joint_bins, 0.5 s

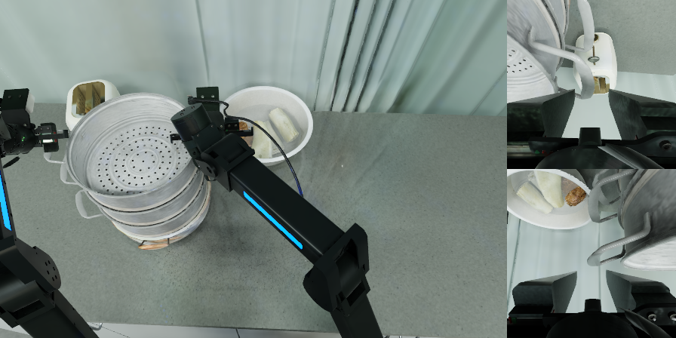R joints 43 125 124 -35 33 22, 502 80 341, 84 6 -53, -7 100 0, 40. L joints 29 112 115 -56 16 18, 465 458 332, 61 5 -79, -9 100 0, 40. Camera -5 -17 949, 54 1 -84, 0 -100 -1

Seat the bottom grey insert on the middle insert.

134 96 118 105 139 135 255 138 77 85 146 149 133 255
